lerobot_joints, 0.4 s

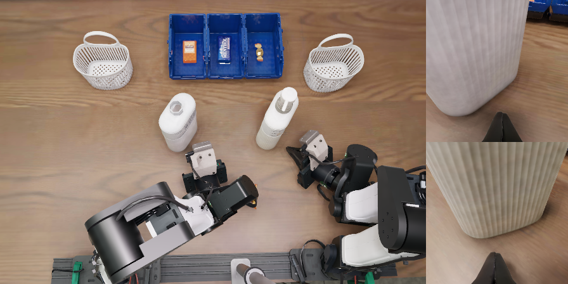R joints -8 97 6 52 -44 -26, 273 -174 27, 66 60 -46, 65 -76 -5, 0. L joints -62 108 33 14 -63 -58, 273 61 33, 89 23 -40, 25 -97 0, 0. Camera 30 36 908, 29 -2 -96, -3 -100 1
{"right_j1.pos": -8.3, "right_j2.pos": 97.3, "right_j3.pos": 6.0, "right_j4.pos": 52.0, "right_j5.pos": -44.1, "right_j6.pos": -26.2, "right_grip.pos": 0, "left_j1.pos": -61.9, "left_j2.pos": 108.0, "left_j3.pos": 32.9, "left_j4.pos": 13.7, "left_j5.pos": -62.6, "left_j6.pos": -58.1, "left_grip.pos": 0}

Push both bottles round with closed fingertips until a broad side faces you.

{"right_j1.pos": -8.8, "right_j2.pos": 97.7, "right_j3.pos": 6.9, "right_j4.pos": 52.9, "right_j5.pos": -45.4, "right_j6.pos": -27.1, "right_grip.pos": 0, "left_j1.pos": -61.6, "left_j2.pos": 108.9, "left_j3.pos": 33.1, "left_j4.pos": 14.8, "left_j5.pos": -64.2, "left_j6.pos": -56.7, "left_grip.pos": 0}
